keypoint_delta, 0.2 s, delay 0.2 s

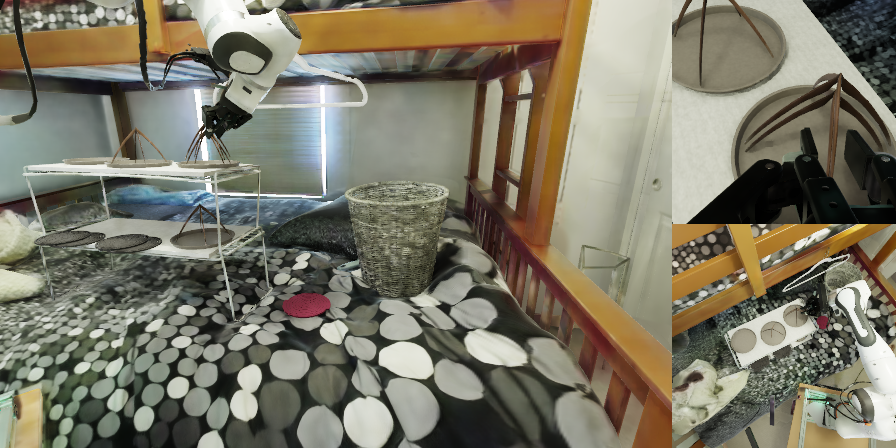R -311 47 924, -66 60 44, 59 6 80, 27. Camera 587, -1 31 95, 100 2 0

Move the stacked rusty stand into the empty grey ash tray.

R502497501502499504497499497
